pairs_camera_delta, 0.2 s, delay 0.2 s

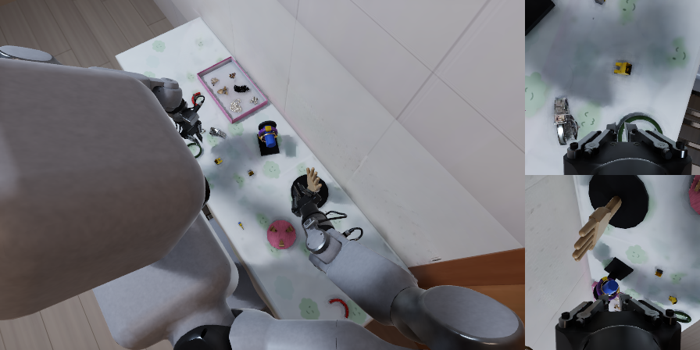R 112 36 932, -16 -50 85, -73 64 23, 14. L -256 -132 1185, 17 44 88, -59 76 -26, 12. Camera 1105, 0 -38 -93

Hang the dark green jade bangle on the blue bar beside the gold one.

R: position x=+0 y=+0 z=+0 rotation rx=+0.0 ry=+0.0 rz=+0.0 grip=+1 | L: position x=-19 y=-17 z=-6 rotation rx=+5.0 ry=-6.9 rz=+9.5 grip=-1
